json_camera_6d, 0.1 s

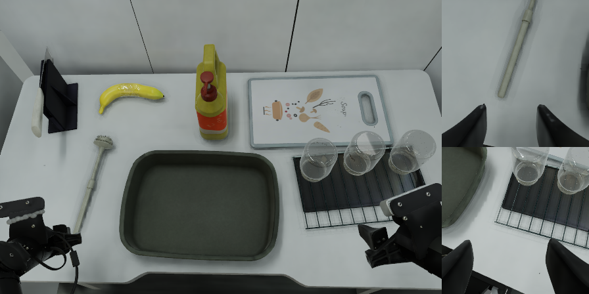R 267 129 611, -21 -10 97, 93 -34 16, 57. L -330 176 738, -5 1 100, 99 -16 5, 40. Camera 869, -5 -46 -89
{"right": {"position": [0.267, 0.129, 0.611], "rotation": [-0.318, -0.933, -0.166, 0.926, -0.343, 0.159], "gripper": 0.057}, "left": {"position": [-0.330, 0.176, 0.738], "rotation": [-0.161, -0.987, 0.004, 0.986, -0.160, 0.050], "gripper": 0.040}}

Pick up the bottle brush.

{"right": {"position": [0.237, 0.096, 0.622], "rotation": [-0.385, -0.914, -0.124, 0.897, -0.403, 0.185], "gripper": 0.056}, "left": {"position": [-0.338, 0.166, 0.781], "rotation": [-0.096, -0.994, 0.051, 0.992, -0.100, -0.074], "gripper": 0.038}}
